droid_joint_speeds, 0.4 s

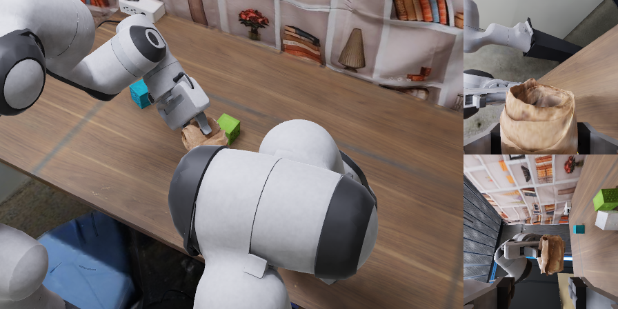R joints 47 9 -43 -157 119 88 -27, 412 -41 235, 38 92 9, 3 8 -100, 52. L joints 5 13 -7 -126 -51 104 -86, 467 93 226, -32 -76 -56, 21 52 -83, 59. Camera -160 -302 1110, 54 27 -79, 46 -89 0

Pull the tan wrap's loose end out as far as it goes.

[0.14, 0.04, 0.14, 0.11, 0.31, 0.12, 0.06, 0.40, 0.00, 0.00, 0.00, 0.00, 0.00, 0.00, 0.00, 0.33]
